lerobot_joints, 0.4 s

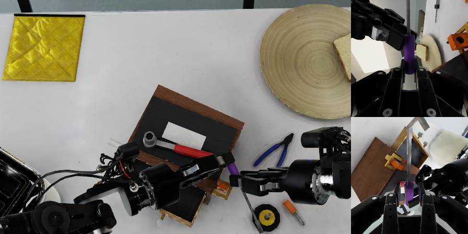R joints 90 -60 -33 106 -52 17 20, 315 -123 211, 21 73 -64, -32 67 66, 33. L joints -50 18 6 -86 31 6 -23, 351 -97 209, 37 -90 -22, 0 24 -97, 16. Camera 101 5 1175, 33 -1 -94, -3 -100 0
{"right_j1.pos": 90.4, "right_j2.pos": -59.6, "right_j3.pos": -33.1, "right_j4.pos": 105.8, "right_j5.pos": -51.5, "right_j6.pos": 17.5, "right_j7.pos": 19.7, "right_grip.pos": 38, "left_j1.pos": -50.5, "left_j2.pos": 18.2, "left_j3.pos": 5.6, "left_j4.pos": -85.7, "left_j5.pos": 31.2, "left_j6.pos": 6.1, "left_j7.pos": -22.7, "left_grip.pos": 18}

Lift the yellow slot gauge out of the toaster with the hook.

{"right_j1.pos": 93.9, "right_j2.pos": -66.9, "right_j3.pos": -33.7, "right_j4.pos": 106.6, "right_j5.pos": -54.5, "right_j6.pos": 23.7, "right_j7.pos": 22.8, "right_grip.pos": 39, "left_j1.pos": -50.5, "left_j2.pos": 18.2, "left_j3.pos": 5.6, "left_j4.pos": -85.7, "left_j5.pos": 31.2, "left_j6.pos": 6.1, "left_j7.pos": -22.7, "left_grip.pos": 0}
